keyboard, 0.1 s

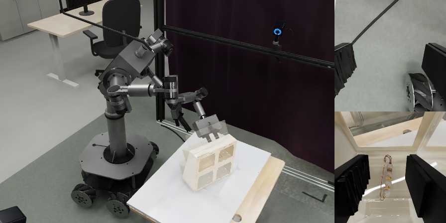R 270 1138 1331, 40 63 -67, -85 -1 -52, 39. L 102 1620 2207, 20 98 -7, -32 0 -95, 72. Base. Camera 1326, 0 56 83, 100 0 0

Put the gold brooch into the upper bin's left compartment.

R> a2 r4 w4
